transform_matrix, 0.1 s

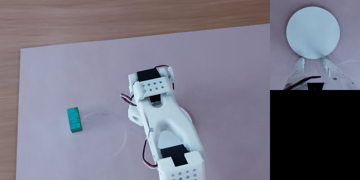R 252 44 14, 1 0 -100, -82 57 -1, 32. Camera 11 76 647, 41 -2 -91, -4 -100 0
matrix: -0.571 -0.821 0.008 0.252 -0.821 0.571 0.003 0.044 -0.007 -0.005 -1.000 0.014; gripper: 0.032

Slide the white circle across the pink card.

matrix: -0.572 -0.820 0.010 0.250 -0.820 0.572 0.003 0.040 -0.009 -0.006 -1.000 0.014
